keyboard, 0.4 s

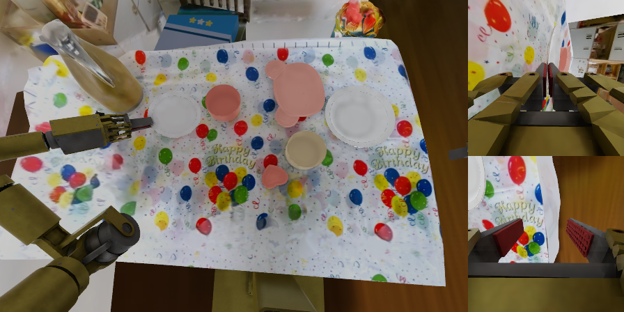R 534 528 121, -12 99 4, 98 13 -14, 66. L -280 529 233, 78 50 39, 44 -87 23, 3. Camera 621, -6 97 24, 100 7 0

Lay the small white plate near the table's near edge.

R> a40 w79 i9 e12 j23 x41 L> d93 r44 s14 i1 e7 l1 x3
